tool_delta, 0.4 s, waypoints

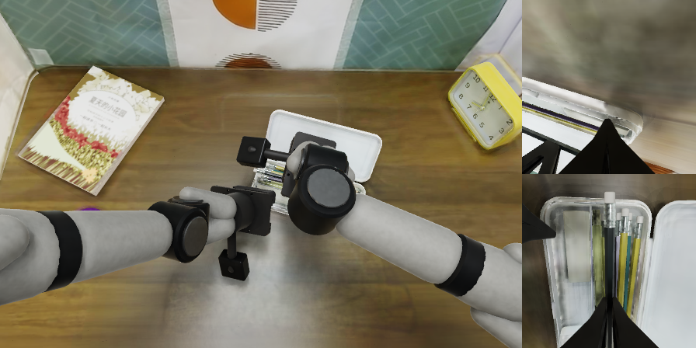R 82 611 259, -6 98 19, 24 -17 96, 4. L 16 637 226, 40 80 44, -91 32 26, 0. Camera 664, 2 92 40, 100 -3 0

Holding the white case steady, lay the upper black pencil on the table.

R404512468501501489496 L502501501499501500500
